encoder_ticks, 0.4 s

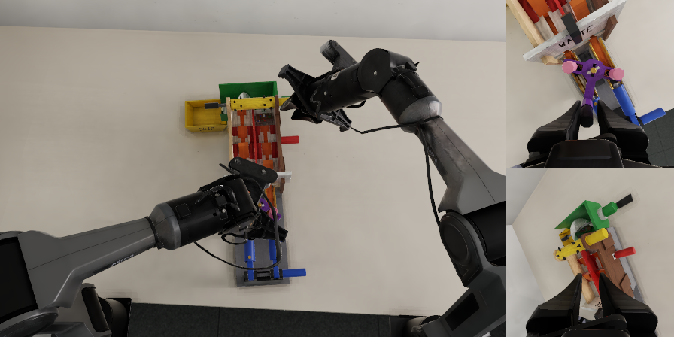R joints 21 106 -89 33 56 30, 388 -38 192, 19 54 -82, -34 -75 -57, 21. L joints -62 91 -62 7 59 -41, 179 41 135, 15 -5 -99, -36 -93 -1, 21. Camera -3 12 840, 38 3 -93, 5 -100 -1
2289,3253,1030,2429,2687,2387,21,1341,3085,1338,2129,2722,1579,21

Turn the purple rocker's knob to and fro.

2289,3253,1030,2429,2687,2387,21,1326,3093,1325,2104,2725,1574,20
